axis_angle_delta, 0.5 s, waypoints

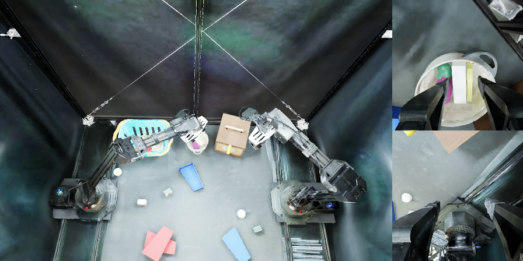R 208 -280 253, -3 -2 -100, 67 -74 0, 61. L 322 -2 58, 22 -1 -98, 72 -67 17, 40. Camera -222 7 1252, 43 -1 -90, 1 -100 2

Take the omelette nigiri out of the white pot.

right position: 0.0 0.0 0.0; rotation: 0.86 -0.36 0.36 0.1; gripper: 6.2
left position: 0.2 -0.2 -2.2; rotation: -0.02 0.73 -0.68 0.4; gripper: 4.0
